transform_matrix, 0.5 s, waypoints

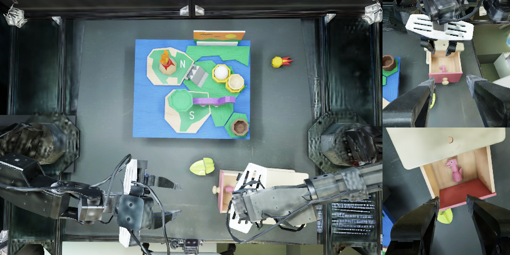R -123 -132 161, -7 -10 -99, -94 33 4, 32. L -112 27 322, -12 -85 -51, -99 8 11, 37. Camera 6 -14 861, 5 2 -100, 0 -100 -2
right matrix: -0.319 -0.945 -0.072 -0.123 -0.940 0.325 -0.100 -0.132 0.118 0.036 -0.992 0.161; gripper: 0.032
left matrix: 0.052 -0.991 -0.120 -0.112 -0.520 0.076 -0.851 0.027 0.852 0.106 -0.512 0.322; gripper: 0.037

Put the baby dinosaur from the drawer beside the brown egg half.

right matrix: -0.129 -0.991 0.030 -0.141 -0.988 0.126 -0.092 -0.143 0.087 -0.042 -0.995 0.134
left matrix: 0.058 -0.992 -0.114 -0.107 -0.499 0.070 -0.864 0.031 0.865 0.107 -0.491 0.330; gripper: 0.038
